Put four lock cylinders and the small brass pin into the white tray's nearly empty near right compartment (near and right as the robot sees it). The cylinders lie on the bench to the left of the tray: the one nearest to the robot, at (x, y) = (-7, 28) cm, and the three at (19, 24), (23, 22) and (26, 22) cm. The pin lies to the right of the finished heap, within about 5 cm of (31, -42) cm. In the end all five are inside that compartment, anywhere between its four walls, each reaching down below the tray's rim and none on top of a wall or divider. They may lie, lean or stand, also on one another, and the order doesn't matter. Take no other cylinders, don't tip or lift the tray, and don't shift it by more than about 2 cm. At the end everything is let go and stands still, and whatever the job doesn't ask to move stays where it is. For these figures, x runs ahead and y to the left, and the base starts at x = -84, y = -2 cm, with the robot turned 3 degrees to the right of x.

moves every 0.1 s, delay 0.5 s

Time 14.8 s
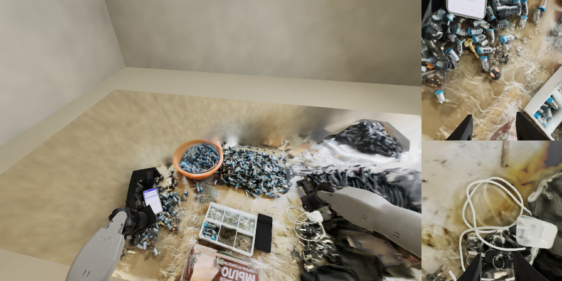C541 R616697359504597524594488531027e653598257 L438683336513590541581467548036e411638207 E500542

B518492505
B518492505
B519492505
B519493505
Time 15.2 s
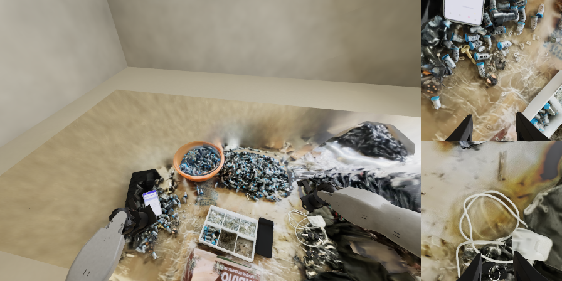C541 R623699354504597524594488531027e659600251 L444685331513590541581467548036e417640202 E500542

B519493505
B518493504
B518493504
B513494503
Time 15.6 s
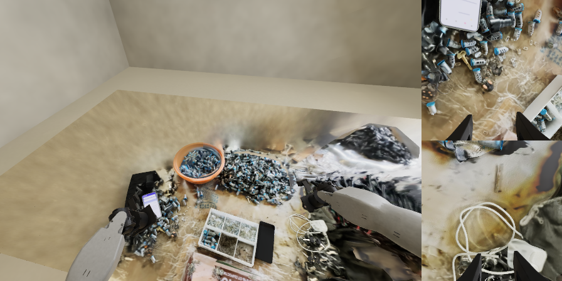C543 R617704355504597524595488530027e652604252 L438689333513590541581467548036e410645205 E500542

B509496502
B505497501
hold
hold
